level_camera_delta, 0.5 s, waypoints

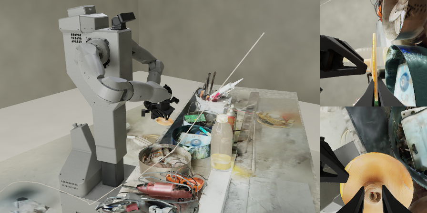R 34 704 1728, 4 91 42, 70 27 -66, 23. L 6 721 1777, 38 12 -92, -6 99 11, 4. Camera 907, 0 34 94, 100 0 0

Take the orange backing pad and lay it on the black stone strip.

R501500499501500501521 L501498498500500499496
